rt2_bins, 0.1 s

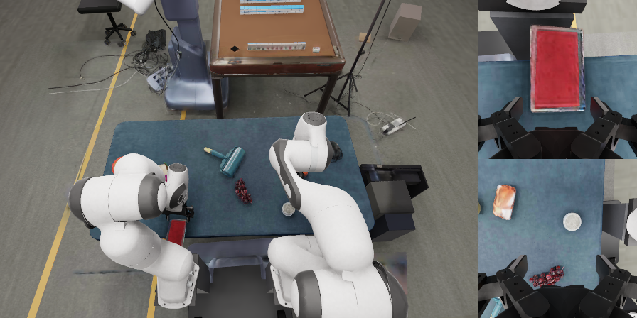R 322 -254 306, -4 2 -100, -100 3 4, 85. L 216 269 40, -37 16 -92, 8 99 14, 85. Camera -154 -42 1238, 50 1 -86, -1 -100 -2

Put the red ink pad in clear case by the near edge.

0 128 128 128 128 128 128 0 128 128 126 128 128 128 0
